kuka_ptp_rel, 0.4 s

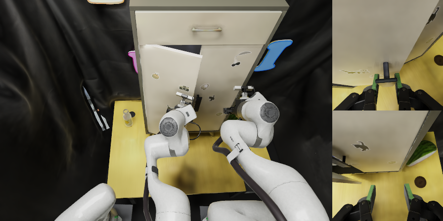R joints 2 -38 -7 -154 1 151 -8, 476 -339 594, 57 3 -82, 6 -100 1, 56. L joints 44 -66 -77 -132 -80 138 26, 476 -87 558, 65 -22 -72, -33 -95 0, 32. Camera -88 11 1443, 54 -1 -84, 2 -100 3

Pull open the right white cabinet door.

R: PTP_REL {A1 0.31, A2 1.57, A3 5.97, A4 -1.11, A5 0.01, A6 5.13, A7 5.93}
R: GRIP(55.9)
L: PTP_REL {A1 -6.56, A2 3.26, A3 5.11, A4 -6.30, A5 -4.17, A6 -0.93, A7 13.48}
L: GRIP(0.2)
